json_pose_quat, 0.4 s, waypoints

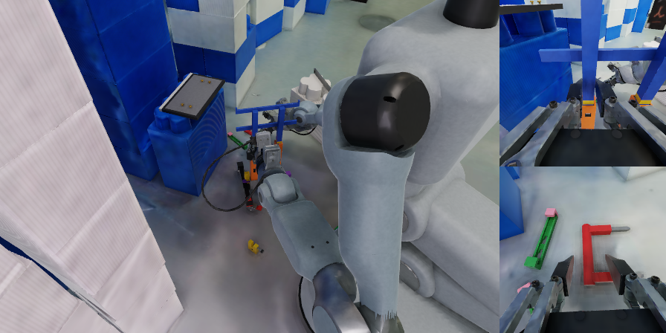R 626 -173 36, 69 16 -70, 19 -98 -3, 45. L 405 55 299, 84 -48 -26, -50 -86 0, 16. Camera -143 566 1000, 50 -44 -75, -66 -75 0
{"right": {"position": [0.626, -0.173, 0.036], "rotation": [0.053, -0.919, -0.082, -0.383], "gripper": 0.045}, "left": {"position": [0.405, 0.055, 0.299], "rotation": [0.157, 0.766, -0.208, 0.588], "gripper": 0.016}}

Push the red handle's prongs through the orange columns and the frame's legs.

{"right": {"position": [0.643, -0.168, 0.016], "rotation": [0.053, -0.919, -0.084, -0.381], "gripper": 0.044}, "left": {"position": [0.405, 0.055, 0.298], "gripper": 0.000}}
